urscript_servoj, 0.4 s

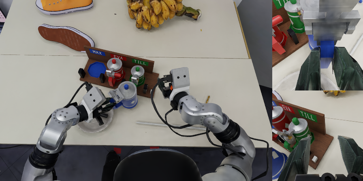R joints -43 -47 20 -30 97 43 -56, 349 -84 142, 85 27 -45, 24 -96 -12, 40. L joints -21 57 2 -30 -45 53 -41, 281 98 117, 44 -75 -49, -86 -51 1, 14. Camera 79 30 678, 39 -2 -92, -5 -100 0
servoj([-0.7516, -0.8240, 0.3522, -0.5250, 1.6937, 0.7448, -0.9833]) # right
rq_move(132) # right
servoj([-0.3585, 1.0030, 0.0406, -0.5215, -0.7809, 0.9195, -0.7130]) # left
rq_move(211) # left

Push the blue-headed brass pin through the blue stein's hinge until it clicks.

servoj([-0.4932, -0.7836, 0.2798, -0.6833, 1.6366, 0.6632, -1.1971]) # right
rq_move(130) # right
rq_move(255) # left
